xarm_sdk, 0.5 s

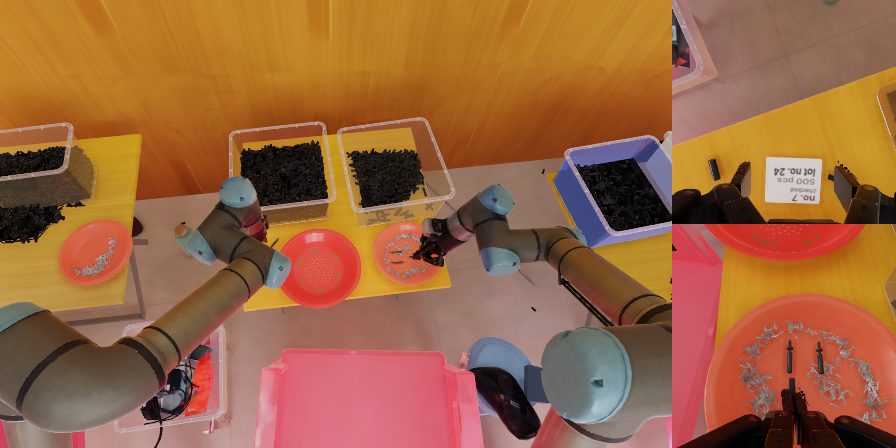R 582 -232 50, -1 43 -90, 100 0 -1, 4. L 624 215 47, -1 0 -100, 95 -31 -1, 70. Camera 123 31 1129, 47 -3 -88, -7 -100 0
right.set_servo_cartesian([582.2, -231.8, 49.7, -179.6, -25.6, 89.9])
right.set_gripper_position(40)
left.set_servo_cartesian([623.6, 215.2, 46.6, -179.7, 0.1, 72.1])
left.set_gripper_position(680)

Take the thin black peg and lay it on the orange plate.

right.set_servo_cartesian([581.7, -236.7, 50.0, -179.8, -24.9, 90.1])
right.set_gripper_position(0)
left.set_servo_cartesian([623.9, 215.8, 46.6, -179.7, 0.1, 72.1])
left.set_gripper_position(684)
